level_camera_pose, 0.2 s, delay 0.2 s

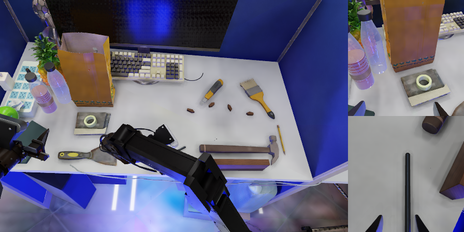R 40 782 321, 56 74 37, 54 2 -84, 30. L -326 645 314, 27 34 90, 96 0 -28, 62. Camera 846, 9 86 51, 99 -10 0
R510696330556574537554502416030 L419661328527534590596500472062

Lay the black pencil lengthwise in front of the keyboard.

R512696330560571537552500414028 L419661328527535590596500472061
